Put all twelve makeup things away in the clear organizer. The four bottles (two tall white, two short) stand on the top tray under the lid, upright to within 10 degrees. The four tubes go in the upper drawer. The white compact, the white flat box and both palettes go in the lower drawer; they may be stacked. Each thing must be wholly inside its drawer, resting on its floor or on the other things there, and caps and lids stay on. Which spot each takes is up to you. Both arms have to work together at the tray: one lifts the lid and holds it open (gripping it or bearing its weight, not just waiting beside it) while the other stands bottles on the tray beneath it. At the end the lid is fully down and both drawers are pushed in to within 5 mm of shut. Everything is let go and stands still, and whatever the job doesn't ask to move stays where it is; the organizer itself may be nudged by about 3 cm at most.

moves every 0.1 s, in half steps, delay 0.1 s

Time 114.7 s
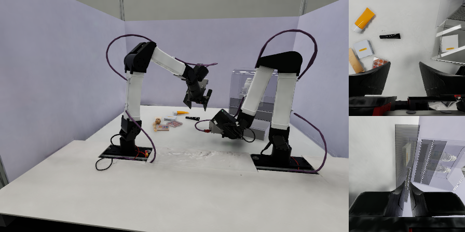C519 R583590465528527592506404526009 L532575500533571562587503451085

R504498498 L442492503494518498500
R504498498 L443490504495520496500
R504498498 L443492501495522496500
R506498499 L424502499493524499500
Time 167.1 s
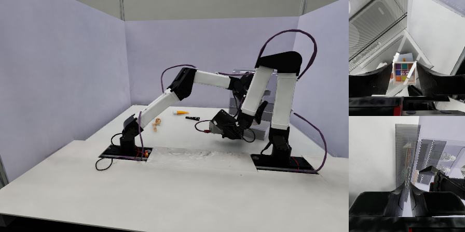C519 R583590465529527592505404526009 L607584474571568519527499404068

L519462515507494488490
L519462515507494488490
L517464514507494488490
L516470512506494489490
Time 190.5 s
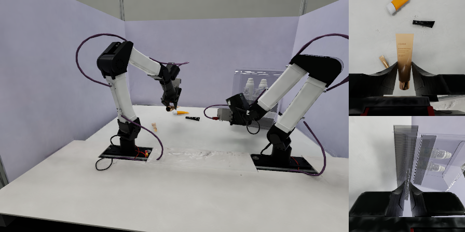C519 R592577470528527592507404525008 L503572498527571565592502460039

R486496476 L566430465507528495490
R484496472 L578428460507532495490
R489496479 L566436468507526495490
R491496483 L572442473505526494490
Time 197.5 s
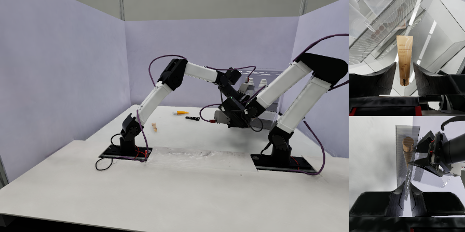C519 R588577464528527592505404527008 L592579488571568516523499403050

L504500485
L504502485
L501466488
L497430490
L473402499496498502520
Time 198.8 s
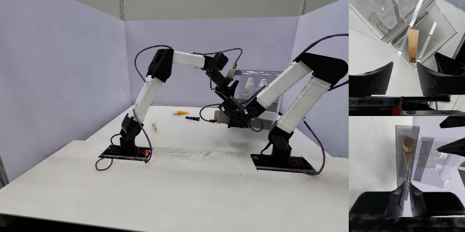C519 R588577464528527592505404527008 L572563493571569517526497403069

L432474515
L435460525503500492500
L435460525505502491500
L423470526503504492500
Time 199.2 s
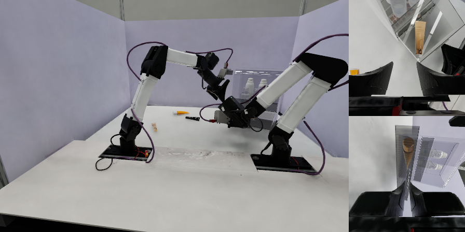C519 R588577464528527592506404527008 L562561499571568519528497404069

L440472521502502494500
L440472527503502492500
L442474525502504494500
L430480531501504493500
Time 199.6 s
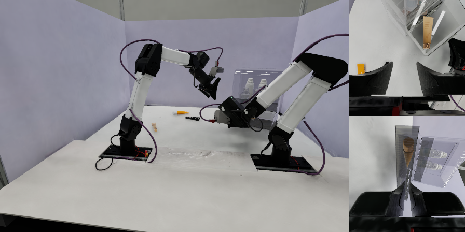C519 R588577464528527592506404527008 L554560504572567520529498404069

L442480525501502496500
L437482524501502496500
L441482522501504496500
L430484527499504494500
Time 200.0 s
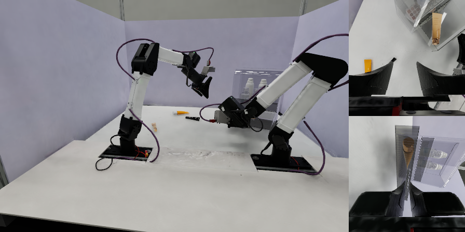C519 R588577464528527592506404527008 L544559513572565523531499405069

L442484518499504494500
L438486520
L439486516498506496500
L431486522498506496500
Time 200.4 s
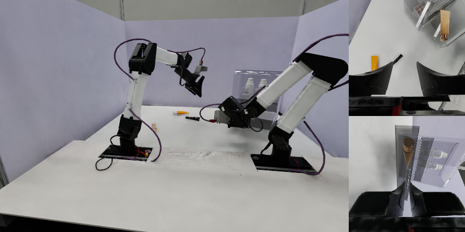C519 R588577464528527592506404527008 L535559520573563525532500405069

L443486514
L444490519497502498500
L450494522498504496500
L443496534497506495500
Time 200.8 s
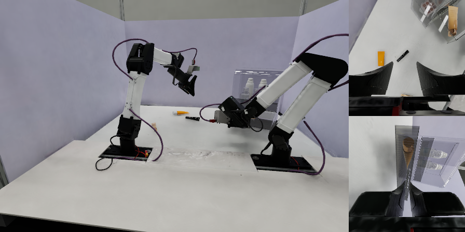C519 R588577464528527592506404527008 L525558527574562527534500406069

L453496527497504495500
L456508534495504496500
L461520533492506497500
L460526545492506497500
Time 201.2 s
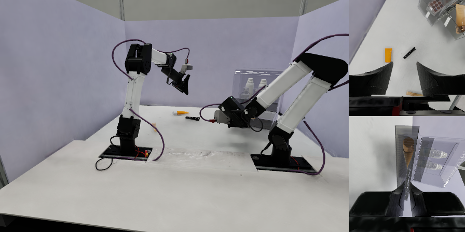C519 R588577464528527592506404527008 L517559535574560529535502406069

L467522532492504497500
L467528535492504497500
L473530535492506497500
L474534549494506495500
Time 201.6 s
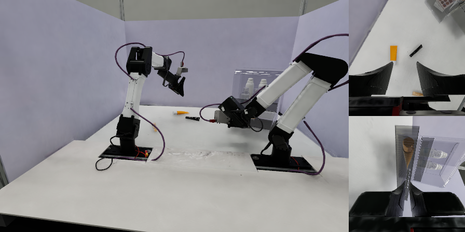C519 R588577464528527592506404527008 L512563542574560529536502407069

L478532534492504497500
L477540533491502495500
L481540534492504497500
L484536543495504493500
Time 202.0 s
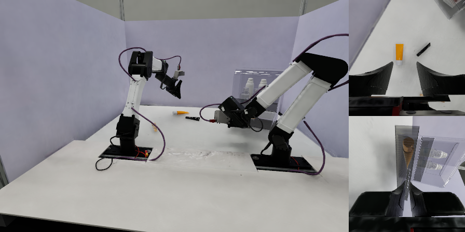C519 R588577464528527592506404527008 L508569550574560530536501407069

L486534534494504495500
L490542515492504497500
L503538502494504495500
L512532497494506495500
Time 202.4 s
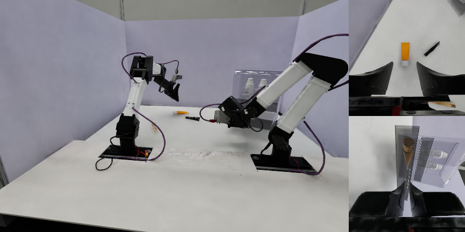C519 R588577464528527592506404527008 L505575557574560530537501407069

L515534497497506495500
L515544491492506497500
L511546489491504495500
L513542487490504497500
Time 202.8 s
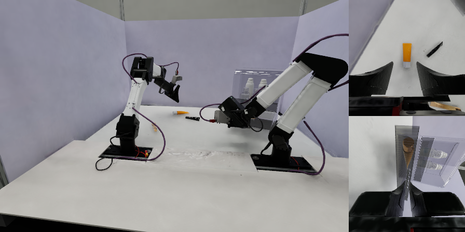C519 R588577464528527592506404527008 L505578558575559531537503407069

L514540486490504497500
L514540486490504497500
L514540486490504497500
L512536482488504496500
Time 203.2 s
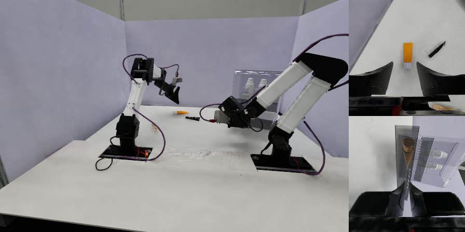C519 R588577464528527592506404527008 L505580559575558532537504407069

L512532482488504496500
L512528479488504496500
L513524480488504496500
L513524477487504497500
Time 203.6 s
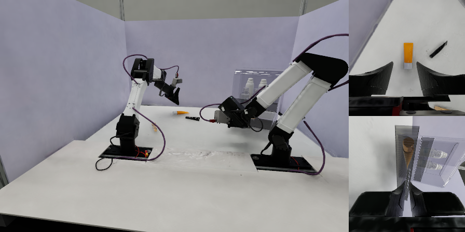C519 R588577464528527592506404527008 L505581560575558532537504407069

L513522477487504497500
L513524477487504497500
L510522477487504497500
L510522477487504497500
L510524477487504497500
L513522477487504497500
L513522477487504497500
L513522477487504497500
L510522477487504497500
L510522477487504497500
L509522479487504497500
L508520481487504497500
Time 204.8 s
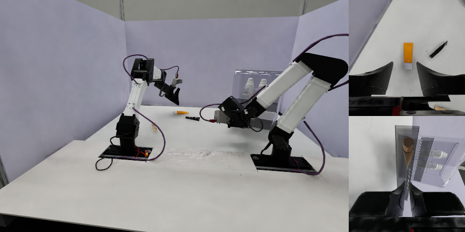C519 R588577464528527592506404527008 L506582560575558532537504407069

L508518481488502499500
L508516481488502499500
L508514481490502497500
L505512481490502497500
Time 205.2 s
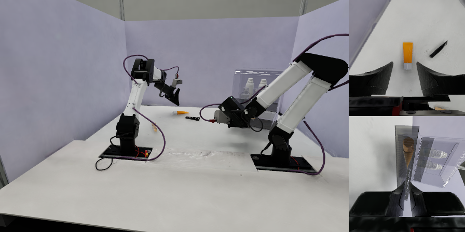C519 R588577464528527592506404527008 L506583559575558531536503407069

L505514481490502497500
L506512482491502498500
L509510482491504498500
L508510483491502498500
L506510482491502498500
L513524487490502497500
L519540492490500497500
L528558494490500497500
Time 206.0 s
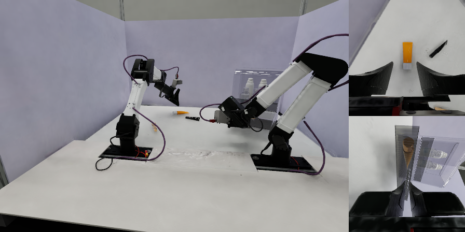C519 R588577464528527592506404527008 L506584559575558531536502407069

L533572493488500499500
L532576492488500499500
L528574494490498500500
L514562496493498499500
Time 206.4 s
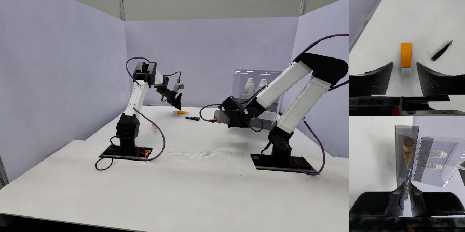C519 R588577464528527592506404527008 L510593559576559528535500406069

L508552496494496501500
L502540497494496501500
L501534496494496501500
L501528496494496501500
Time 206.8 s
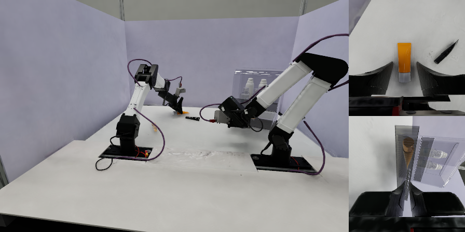C519 R588577464528527592506404527008 L512598559576558528535500406069

L499528492494496501500
L499526492492498501460
L499522492492498501460
L499518492492498501460
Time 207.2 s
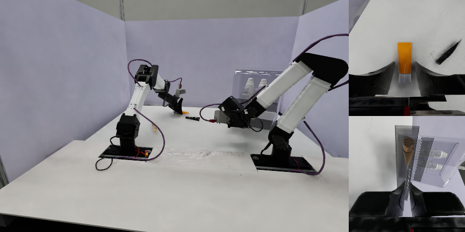C519 R588577464528527592506404527008 L512599559576558528535500406033

L499514492493498502483
L499514492493498502484
L499514492493498502484
L499514492493498502484
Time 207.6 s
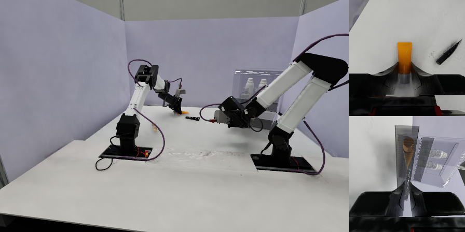C519 R588577464528527592506404527008 L512599559576558528535499406033

L498476493493498502490
L497438495494498501490
L500402474494496501490
L504368460
L511346427498496499490
L508360438
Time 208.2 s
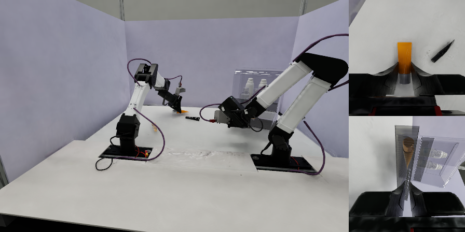C519 R588577464528527592506404527008 L511592556575560527537496407033

L515364417501496496490
L518380407498496496490
L515394384490494497490
L523384378491494498490
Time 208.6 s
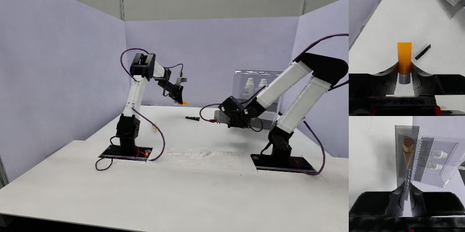C519 R588577464528527592506404527008 L514574541576559527537495407033

L528374377494494495490
L535392388494492495490
L537418399491492495490
L538442410490490497490
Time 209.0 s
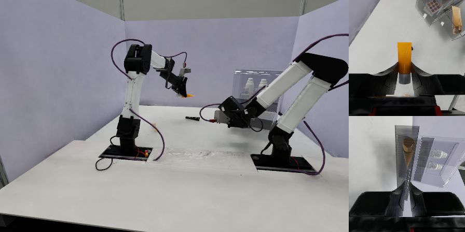C519 R588577464528527592506404527008 L520559527578557527536494407033

L522468436488490499490
L530474440488490499490
L537470440490488497490
L548468433492488497490
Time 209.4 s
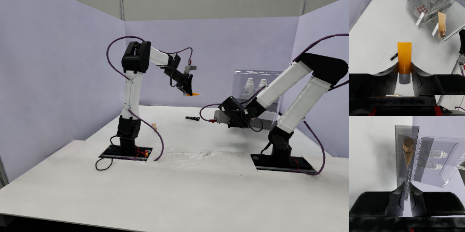C519 R588577464528527592506404527008 L527559516576560523538487409033

L539464447497490495490
L547460450501490493490
L551462458499488492490
L557468453499486492490
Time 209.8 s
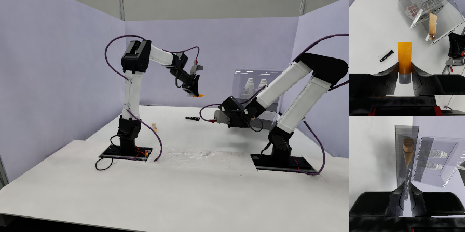C519 R588577464528527592506404527008 L536558507576561522539483410033

L547468463499488492490
L551466458500490490490
L553462463500488490490
L561462459500486490490
